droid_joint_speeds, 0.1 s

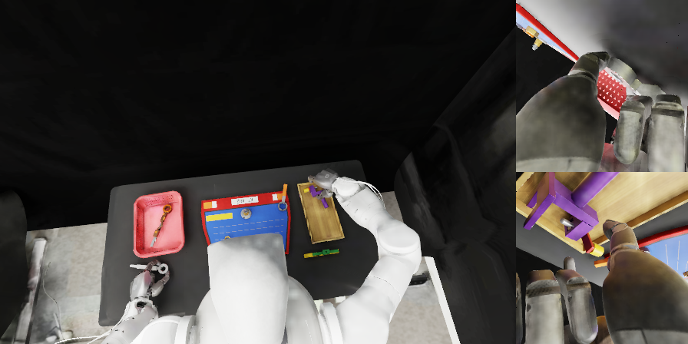R joints 77 -45 -13 55 -107 -13 17, 537 -297 68, 10 7 -99, -96 -24 -11, 60, tips -57 -59 199, -54 -132 199, -26 -77 96, -8 -80 90, 10 -87 79. L joints 152 -117 -109 90 -79 -45 11, 258 378 13, 48 -46 -74, 69 73 -1, 37, tips -49 73 195, -48 121 196, -25 79 99, -6 81 93, 14 87 83. Camera 62 -8 1295, 43 -3 -90, -9 -100 -1

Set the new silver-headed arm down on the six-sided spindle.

[-0.05, -0.47, 0.24, 0.66, 0.54, 0.13, -0.21, 0.35, 0.000, 0.000, 0.000, 0.000, 0.000, 0.000, 0.000, 0.000, 0.000, 0.000, 0.000, 0.000, 0.000, 0.000, 0.000, -0.67, 0.38, 0.37, 0.34, 0.35, -0.23, 0.11, 1.00, 0.000, 0.000, 0.000, 0.000, 0.000, 0.000, 0.000, 0.000, 0.000, 0.000, 0.000, 0.000, 0.000, 0.000, 0.000]
